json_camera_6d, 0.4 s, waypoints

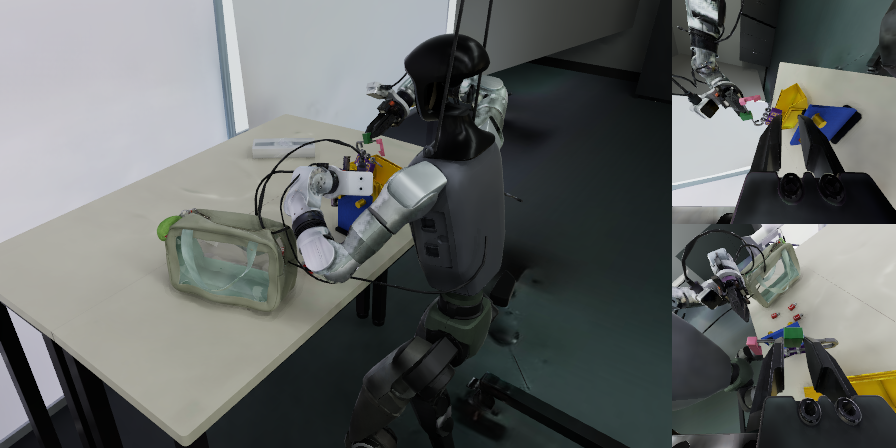R 84 -208 1404, -65 71 -27, -47 -9 88, 20. L 54 -90 1282, 60 -7 80, -4 99 11, 15. Camera 760, 0 -86 -52
{"right": {"position": [0.084, -0.208, 1.404], "rotation": [-0.605, -0.693, -0.392, -0.467, -0.090, 0.880], "gripper": 0.020}, "left": {"position": [0.054, -0.090, 1.282], "rotation": [0.797, 0.094, -0.596, -0.036, 0.993, 0.109], "gripper": 0.015}}

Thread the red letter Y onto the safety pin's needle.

{"right": {"position": [0.098, -0.229, 1.451], "rotation": [-0.576, -0.758, -0.306, -0.298, -0.153, 0.942], "gripper": 0.008}, "left": {"position": [0.045, -0.071, 1.280], "rotation": [0.853, -0.076, -0.517, 0.148, 0.984, 0.099], "gripper": 0.017}}
